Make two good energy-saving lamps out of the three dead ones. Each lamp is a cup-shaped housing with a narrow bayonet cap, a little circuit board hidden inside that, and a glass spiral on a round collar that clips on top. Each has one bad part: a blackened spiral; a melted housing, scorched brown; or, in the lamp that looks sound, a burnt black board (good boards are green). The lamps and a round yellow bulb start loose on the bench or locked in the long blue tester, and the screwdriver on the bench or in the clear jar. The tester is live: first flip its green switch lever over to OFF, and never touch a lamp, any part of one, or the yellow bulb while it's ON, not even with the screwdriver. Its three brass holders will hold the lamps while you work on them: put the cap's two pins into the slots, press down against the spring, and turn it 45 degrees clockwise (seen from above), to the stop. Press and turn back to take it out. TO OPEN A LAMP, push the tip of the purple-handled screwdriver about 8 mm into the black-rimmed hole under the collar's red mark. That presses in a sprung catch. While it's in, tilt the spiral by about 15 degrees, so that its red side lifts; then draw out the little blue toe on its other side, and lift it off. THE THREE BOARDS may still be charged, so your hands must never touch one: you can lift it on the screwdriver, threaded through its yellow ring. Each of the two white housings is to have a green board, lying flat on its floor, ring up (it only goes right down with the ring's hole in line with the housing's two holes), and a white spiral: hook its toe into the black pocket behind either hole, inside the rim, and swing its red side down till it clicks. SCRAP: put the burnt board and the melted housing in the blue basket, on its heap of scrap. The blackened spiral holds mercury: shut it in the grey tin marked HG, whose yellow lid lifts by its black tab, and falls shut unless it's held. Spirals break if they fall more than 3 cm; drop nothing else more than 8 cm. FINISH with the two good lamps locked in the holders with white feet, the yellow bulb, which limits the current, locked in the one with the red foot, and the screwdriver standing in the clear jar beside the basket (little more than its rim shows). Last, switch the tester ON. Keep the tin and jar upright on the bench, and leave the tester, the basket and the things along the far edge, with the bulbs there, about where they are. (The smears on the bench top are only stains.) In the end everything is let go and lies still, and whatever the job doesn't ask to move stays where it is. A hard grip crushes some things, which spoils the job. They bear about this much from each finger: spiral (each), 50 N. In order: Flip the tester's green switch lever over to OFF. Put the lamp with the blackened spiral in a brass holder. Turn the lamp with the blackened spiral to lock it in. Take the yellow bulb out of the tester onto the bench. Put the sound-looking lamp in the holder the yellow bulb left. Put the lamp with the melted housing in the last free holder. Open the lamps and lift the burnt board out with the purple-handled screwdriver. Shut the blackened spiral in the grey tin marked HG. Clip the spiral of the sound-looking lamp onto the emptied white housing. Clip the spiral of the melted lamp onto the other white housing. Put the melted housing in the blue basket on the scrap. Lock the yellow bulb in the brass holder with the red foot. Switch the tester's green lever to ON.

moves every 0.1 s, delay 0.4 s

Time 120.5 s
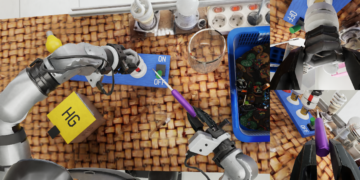C576 R501684265440524576560451563018e503679191 L464680299536590523445500584052e415626263

R491509492496499511490e499496492
R492507493497499510490
R494505495496501512490
R495506494495502514490
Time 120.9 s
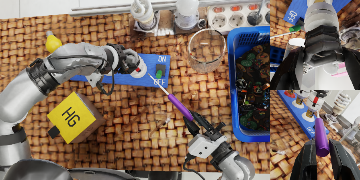C576 R498687262437520575563458565018e501679190 L464680299536590523445500584052e415626263

R495507494494503515490
R495506496495502512490
R496505496494503513490e499496494
R496505496494503514490e500495493
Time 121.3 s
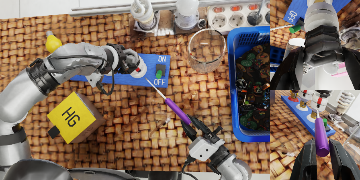C576 R497689260435517574567468567018e501678188 L464680299536590523445500584052e415626263

R497505496493504515490
R497503498496503511490
R497502500497502508490
R495502502498501506490
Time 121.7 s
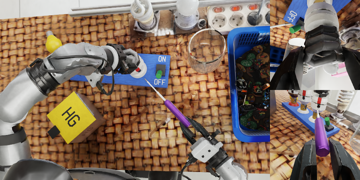C576 R496691259435513575573482566018e500678187 L464680299536590523445500584052e415626263

R494502502498501505490
R494501503498501505490
R493500503499501504490
R493501503499500504490
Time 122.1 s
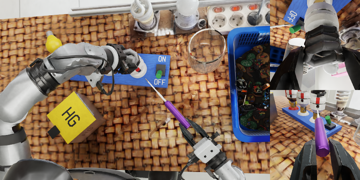C576 R496692258436510576576491564018e500677185 L464680299536590523445500584052e415626263

R493501504499500504490
R493502504498500504490
R493502504498501504490
R493501503499500504490
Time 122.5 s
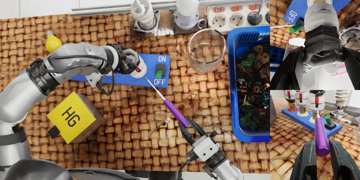C576 R495693259437510577577496563018e499677185 L464680299536590523445500584052e415626263

R494501502
R495500501
R496501500
R496501500
